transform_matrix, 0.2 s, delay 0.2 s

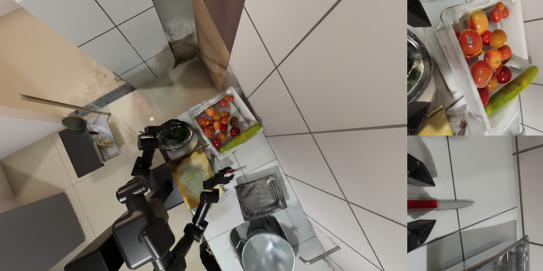R 563 -18 29, 78 -12 -62, -15 -99 -1, 51. L 369 443 144, 75 -31 -58, -36 -93 2, 103. Camera 458 278 1339, 2 5 -100, 90 -44 0
right matrix: 0.609 -0.154 0.778 0.563 -0.099 -0.988 -0.118 -0.018 0.787 -0.005 -0.617 0.029; gripper: 0.051
left matrix: 0.551 -0.361 0.752 0.369 -0.194 -0.932 -0.306 0.443 0.812 0.023 -0.583 0.144; gripper: 0.103

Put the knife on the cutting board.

right matrix: 0.608 -0.152 0.779 0.567 -0.095 -0.988 -0.119 -0.020 0.788 -0.001 -0.616 0.017; gripper: 0.050
